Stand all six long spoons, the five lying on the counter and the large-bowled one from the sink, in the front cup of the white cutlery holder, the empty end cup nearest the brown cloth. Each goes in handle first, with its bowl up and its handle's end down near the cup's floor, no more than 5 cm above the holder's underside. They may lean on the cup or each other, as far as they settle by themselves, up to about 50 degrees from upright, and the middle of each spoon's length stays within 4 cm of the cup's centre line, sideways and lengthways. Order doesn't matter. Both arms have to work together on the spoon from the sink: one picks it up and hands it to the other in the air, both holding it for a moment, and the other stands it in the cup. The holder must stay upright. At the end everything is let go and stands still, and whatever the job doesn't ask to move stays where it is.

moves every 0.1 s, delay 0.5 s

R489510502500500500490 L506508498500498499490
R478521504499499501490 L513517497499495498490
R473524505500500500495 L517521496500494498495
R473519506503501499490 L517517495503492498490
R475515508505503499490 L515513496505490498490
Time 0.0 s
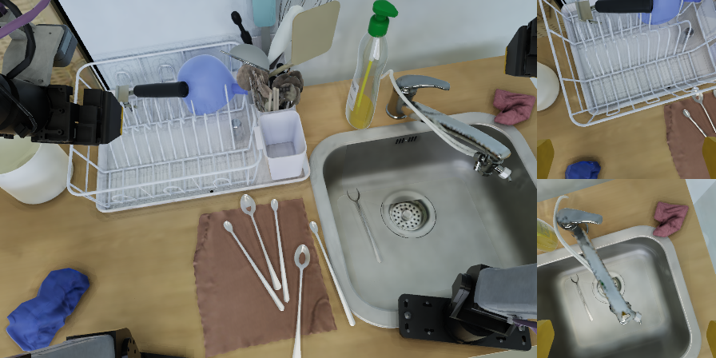C561 R587611352506588546599500488093 L430609334506587550599499489093

R474517509505503499495 L516513497505488497495
R483510509505504499500 L511508500505490498500
R483512509504504499490 L511509500504489498490
R481514509504504499490 L512511499504489498490
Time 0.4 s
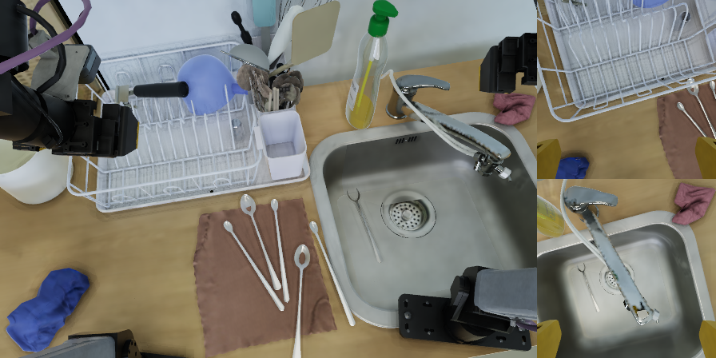C561 R578622352501592540600502493080 L436618332508590544599496491079

R475521508503502500494 L516516495504489497494
R482514507503502500500 L510510497504490498500
R483514508503503500490 L510509497504490498490
R481518509502502500490 L511510498504489497490
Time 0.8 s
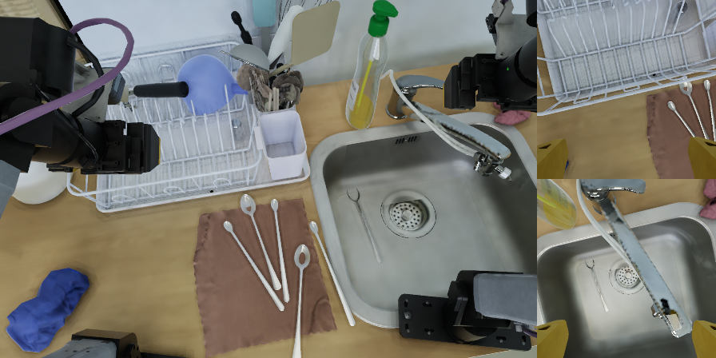C561 R570629353500593538600502494073 L441624330507590543600494496072

R475527507500501501495 L516517494503490497495
R482522507499501501500 L511511496503491498500
R483523507499501501490 L511510497503490498490
R481525507499500501490 L512511497504489497490
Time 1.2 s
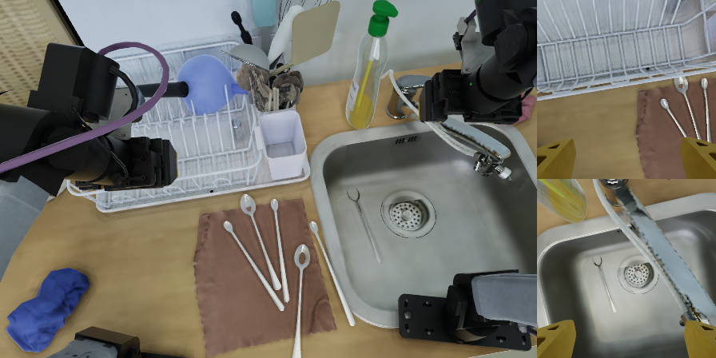C561 R562637354500593536600502496063 L446630328506591542600493502062

R476532505497499501494 L515518493502489497495
R482525505 L510512495502491498500
R484526504497499501490 L510510497503490497490
R483529502497498502490 L512512497502489497490
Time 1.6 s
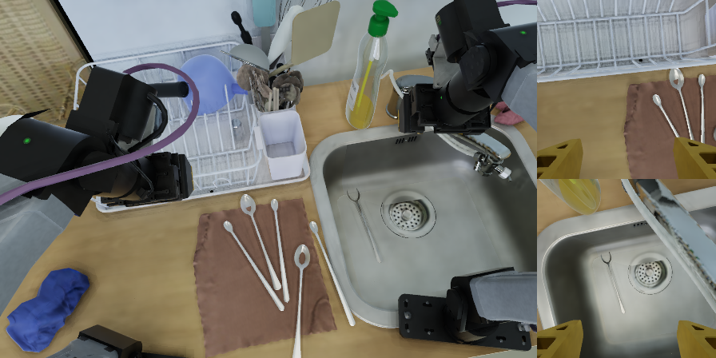C561 R555645354498594533600503498054 L452637325505592540599491508053

R480537499494496503494 L516519493500490498494
R483530499495497503500 L512515495501491498500
R485529498495497504490 L512517497500490498490
R485531496495496504490 L512519497499489499490
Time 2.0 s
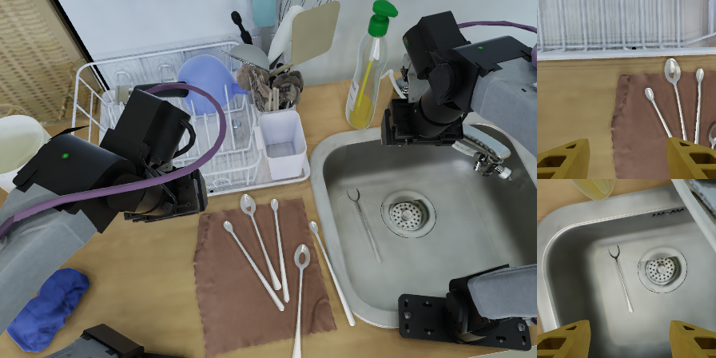C561 R549655354496596528600504500044 L457643322504592538599490514043

R484539492492494504495 L516524495498489499495
R487532493493494504500 L512519496499491499500
R491531492493494504500 L511519497498490499500
R494532491494492504500 L513519498498490498500
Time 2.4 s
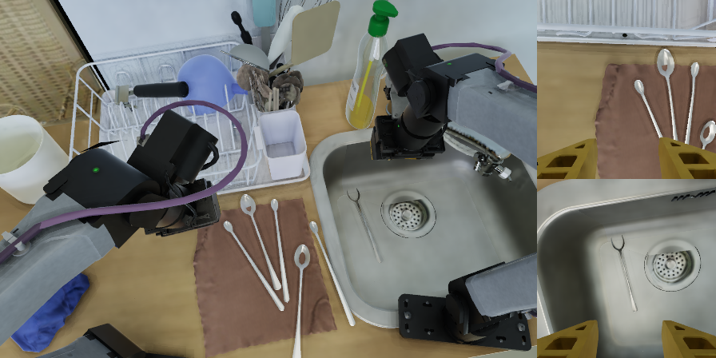C561 R545666353495598521600504504032 L462649319504593536597488520031

R496540487492491504500 L517524496496490498500
R497533488493492504500 L512520496497491499500
R499532491495492503500 L513520497496491498500
R502532493496492503500 L515521497495490497500
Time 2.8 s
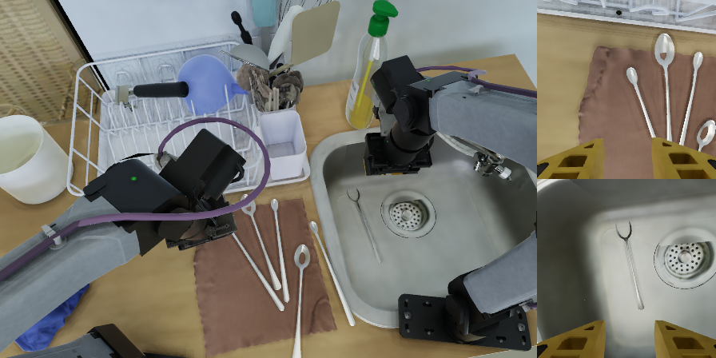C561 R542677350493599513600506506027 L468656316503595532595487527026

R505539490495491503500 L518527496493490497500
R504532490495492502500 L514522495493492497500
R501532495498492501500 L513520496493492497500
R498535501501493501500 L512520497492492496500
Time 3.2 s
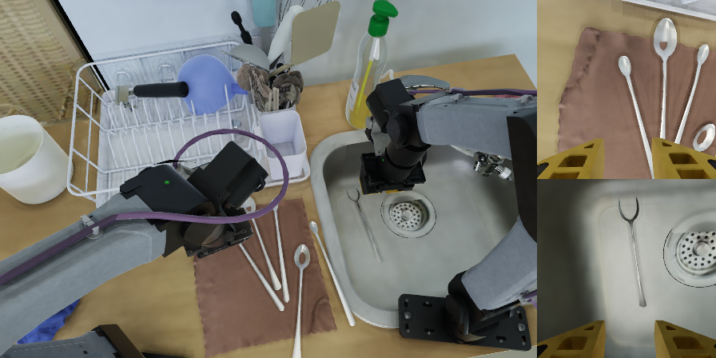C561 R542687346491599505599508512027 L472662315502596529593488533026

R499540501501493500500 L512522497491492497500
R499534500501494499500 L511517497492494497500
R497526504505495498500 L508512498493494497500
R495521508507496498500 L506508499494495497500
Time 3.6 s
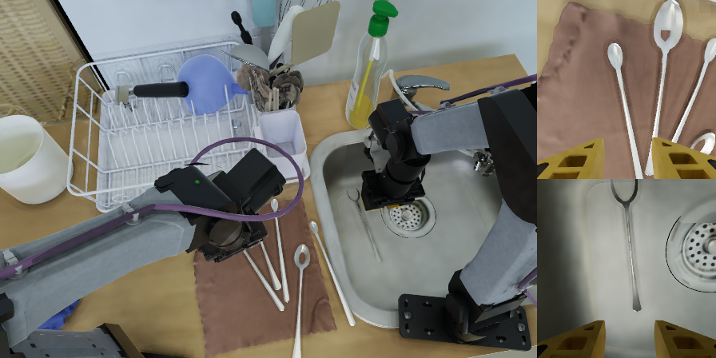C561 R544699342491600499598509518027 L477669315502597523590489542026

R494520507507497497500 L505507499494495497500
R496518506506498496500 L504506500494496497500
R498515504505499496500 L504504501495496498500
R500513504504500496500 L503503501496496498500
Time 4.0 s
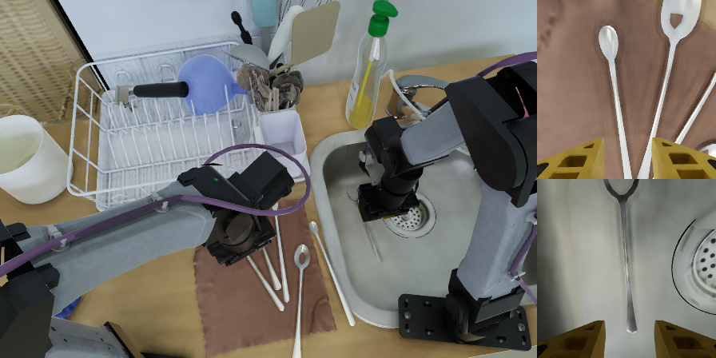C561 R544710341491600498597509521027 L479675314502599516588491547026

R501512503503501496500 L504502501496497498500
R501512501502501496500 L504501502497497498500
R501512500502501496500 L503501502497497498500
R501511499502501496500 L503500502497497499500
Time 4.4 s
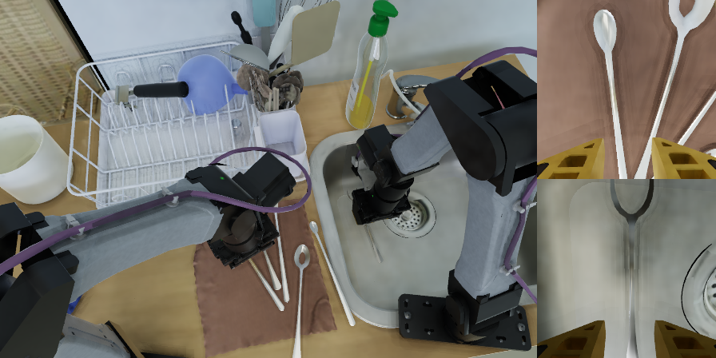C561 R542716344492600505596506526027 L480678313504599510586492551026

R502508498501501497500 L503499502498497499500
R503506498500501497500 L503498502498497499500
R504504498500501497500 L503497503
R504504497499501497500 L503496503
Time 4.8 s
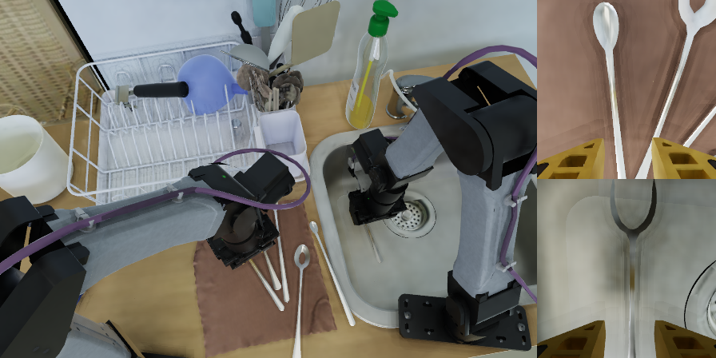C561 R541718345493599508596504527027 L481680313504600507585493552026

R504504496499501497500 L503496504
R504504495498501497500 L502497502
R503503495
R502502497 L498500498
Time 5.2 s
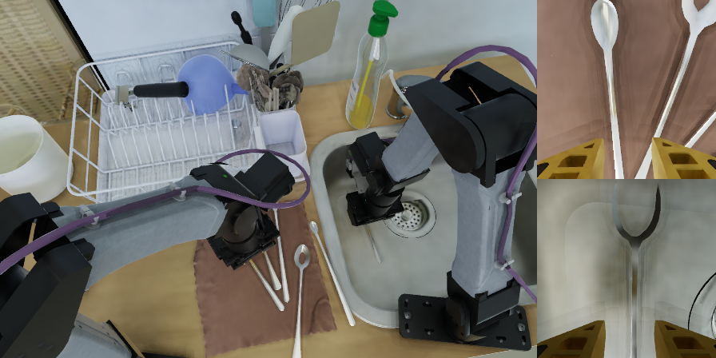C561 R540720346494599510596503527027 L481680313505600506584493553026

R501501498 L498500498
R501501498 L498500498
L498500498
L497500497
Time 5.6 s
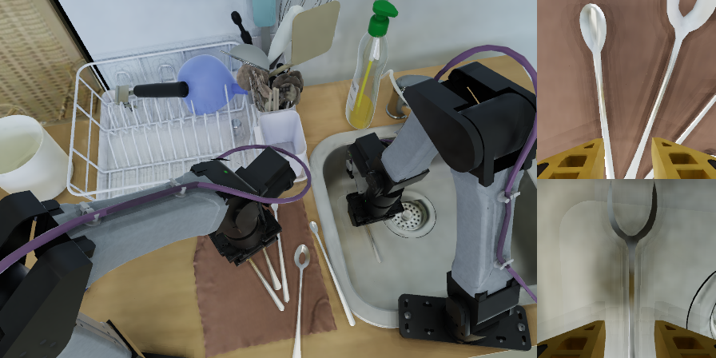C561 R541720346496599510596502526027 L482679314506600507583491554026

L497501497
L498500498
hold
hold
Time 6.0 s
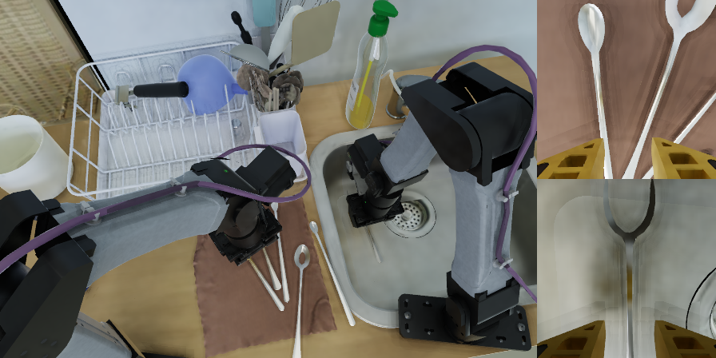C561 R541721345497599510597501526027 L482679314507600507583491555026

hold
hold
hold
L496507496498500502500
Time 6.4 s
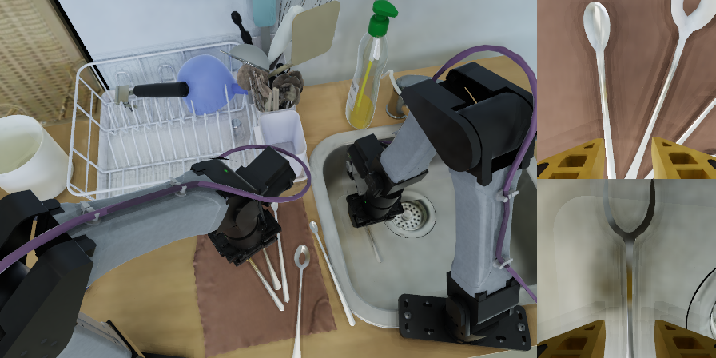C561 R541721345497599510597501526027 L482679314506600506583492555026

L491514493496500504500
R501505495498499499500 L491516492495500505500
R502510489496499498500 L491516491495500505500
R503512486495499498500 L491515491495501505500
R504511488495499498500 L491514491495501505500
R505510489496500498493 L491515491495501505494
R505510489495500498493 L491514491495501505494
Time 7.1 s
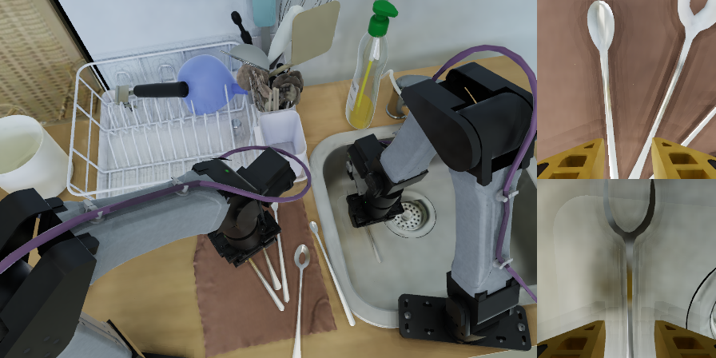C561 R541721345497599510597501526027 L481681314504600504583494555026

R504507493497500499477 L492511492496500504477
R503506493497500499480 L493508493497500503480
R504503492497500499494 L494508494498501502494
R504503492 L494508494498501502500
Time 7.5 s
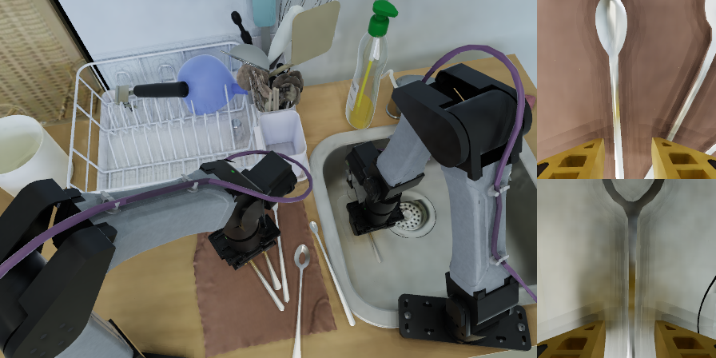C561 R542724341499600504596500527025 L480684313501600501583499555025

R504503492 L494508494498501502500
R504503492 L494508494498500502500
R501497499500500501496 L496501496500500500496
R497490506503500502496 L498494499502500498496
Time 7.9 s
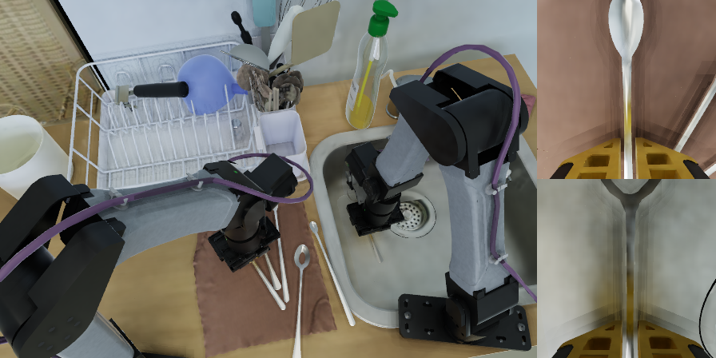C561 R542725341500600503596499527005 L480685312500600499583501555005

R497483505506500504496 L500486498508506497496
R497475504508500505496 L501477497514512496496
R495465501511500508496 L504469498519517496496
R493460501514500510496 L512462506524521494496
R491458500515500512496 L517460513526522493496
R489458499516500512496 L517461516526521493496
R485457501517500514496 L518460520527521493496
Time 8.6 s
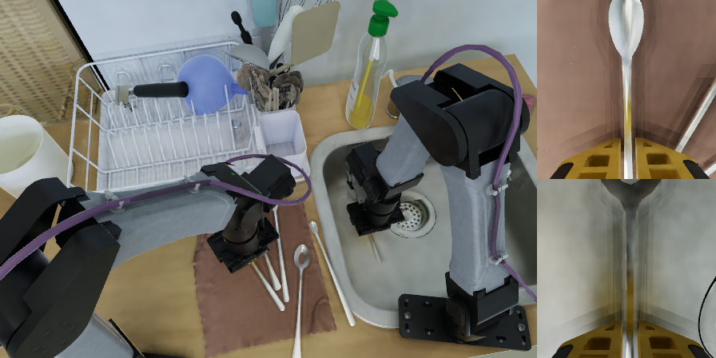C561 R543723340499600504596499527005 L478684310500600500584500554005

R484457502517500515496 L520458523527522493496
R483457503517500515496 L522455527528522492496
R484457502517500515496 L522453529528522492496
R484458499515500514496 L524450532529523492500
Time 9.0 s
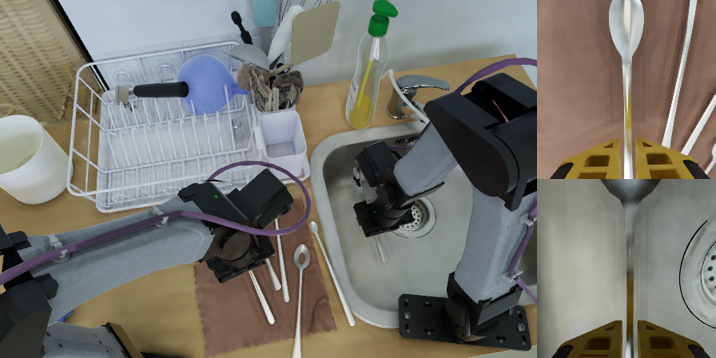C561 R543712338494599515596502527005 L480676308506599515593489535005

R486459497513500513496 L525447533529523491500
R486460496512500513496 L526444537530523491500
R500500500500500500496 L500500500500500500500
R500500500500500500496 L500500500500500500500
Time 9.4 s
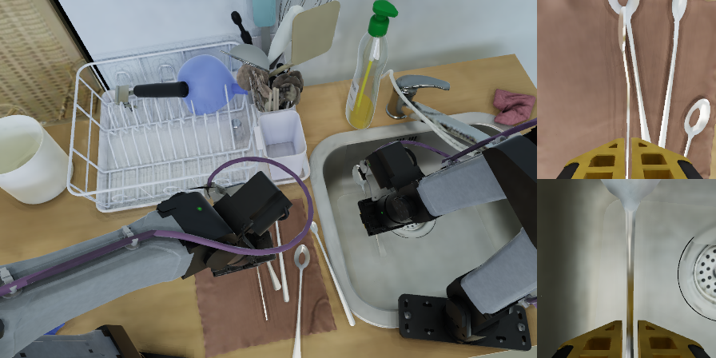C561 R539699339483593533596507528005 L483669312514594530597481513000

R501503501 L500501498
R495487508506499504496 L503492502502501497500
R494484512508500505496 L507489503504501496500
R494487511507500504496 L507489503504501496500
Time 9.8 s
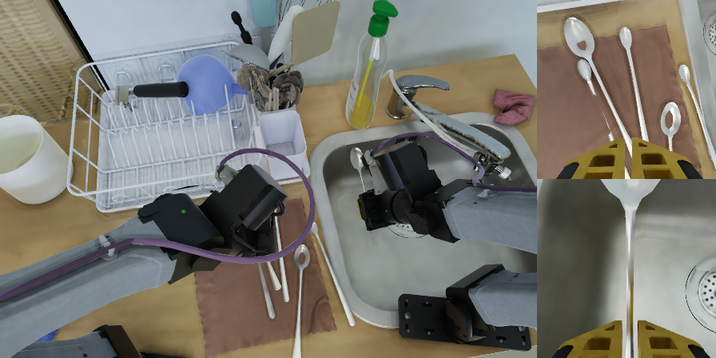C561 R536687339475586545595513529005 L486664316522590538597479492000

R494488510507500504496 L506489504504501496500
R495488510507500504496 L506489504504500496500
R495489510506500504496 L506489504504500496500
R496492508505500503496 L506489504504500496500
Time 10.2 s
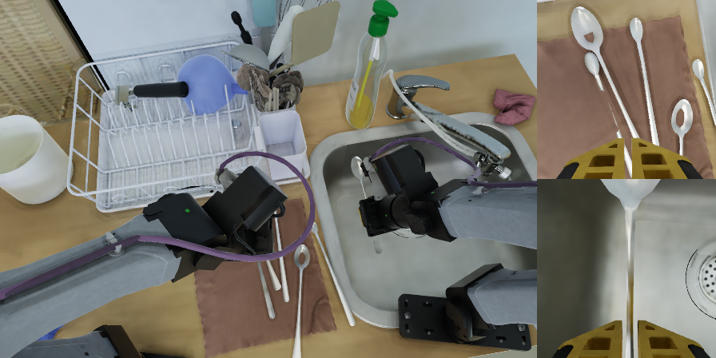C561 R537692336478590538595511529005 L484666315519592535598482494000

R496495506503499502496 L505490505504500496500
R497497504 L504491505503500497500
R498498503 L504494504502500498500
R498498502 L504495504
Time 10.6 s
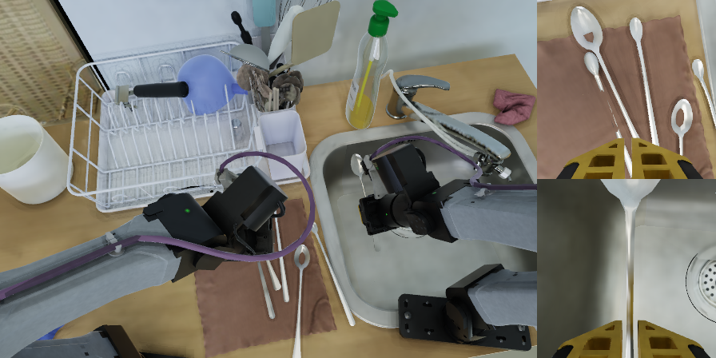C561 R537690337477588541595512529005 L484666315519592535598482494000

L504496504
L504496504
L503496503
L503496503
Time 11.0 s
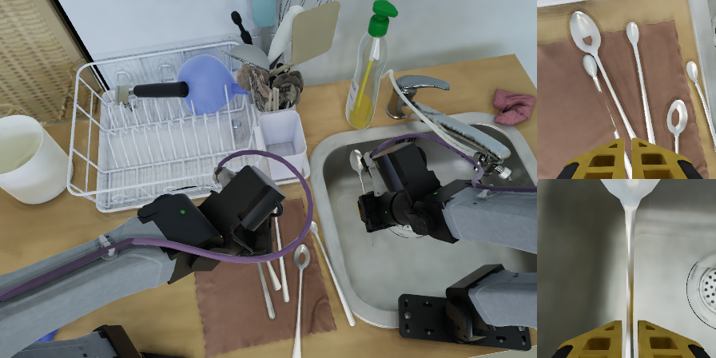C561 R536689338476587543595512529005 L484665315521591537598480494000

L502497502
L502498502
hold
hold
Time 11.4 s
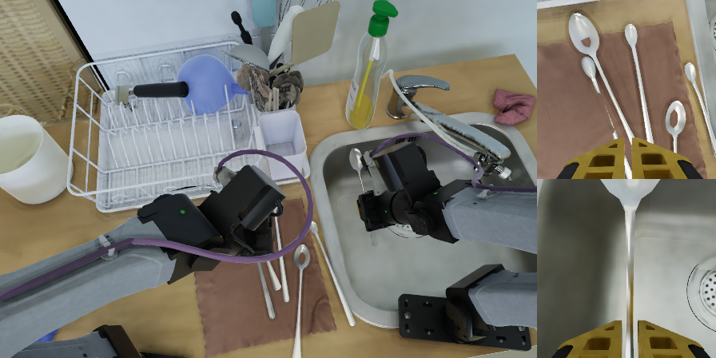C561 R536689339475587543595512530005 L485665315521590537598480494000

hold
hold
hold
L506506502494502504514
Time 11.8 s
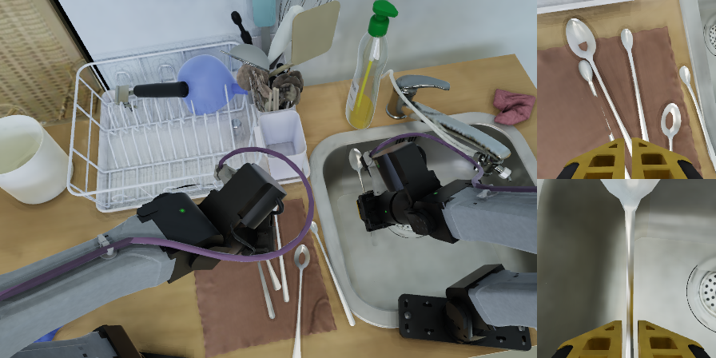C561 R536689339475587543595512530005 L486663316522590538597479494000

L514512504488503507509
L518517502483503510514
L514523494479501513506
L507525488479496515510
L503524485480492516506
L496519483484492513500
L491518484487492512500
L488516486490492510500
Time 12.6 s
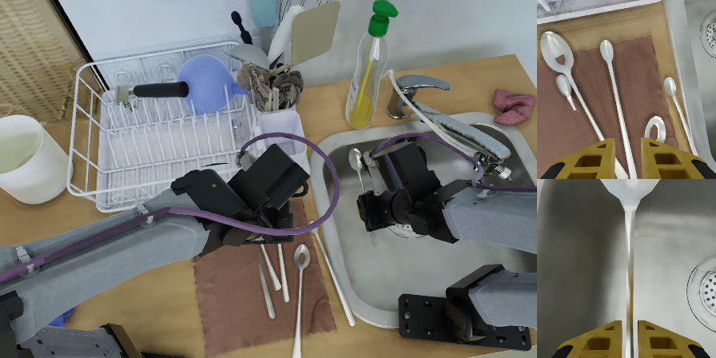C561 R536689339475587543595512530005 L493665320519593532598482493014

L490516490491492510500
L490516491492492509500
L490515492493493509500
L489515492493493510500
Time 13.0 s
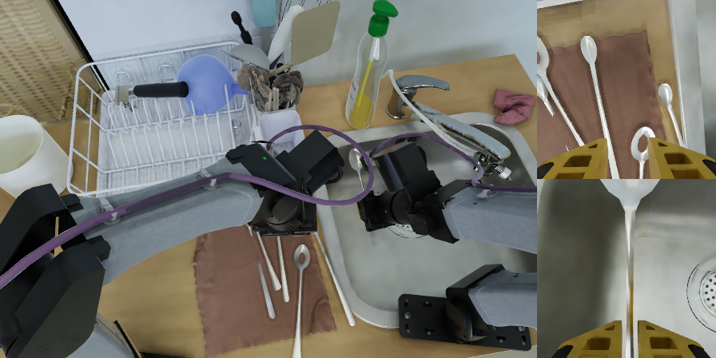C561 R536689339475587543595512530005 L498669322509597521600491499022

L489515493493493510500
L488513492494494510500
L485510490495496509500
L484508488495497509500
